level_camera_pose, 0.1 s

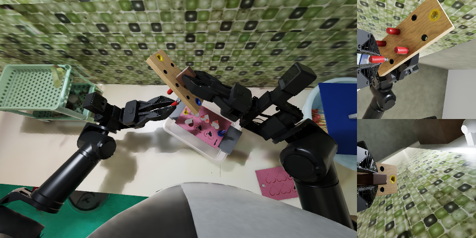R 4 300 192, -87 -17 47, 33 50 80, 18. L -42 369 142, 93 -35 9, 3 -18 -98, 12. Camera 607, -6 96 26, 100 6 0
R501575298413483547533550580018 L489592285593465509503482402012

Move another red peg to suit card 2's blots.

R501575298413483547533550580000 L491592285593465509503482402000
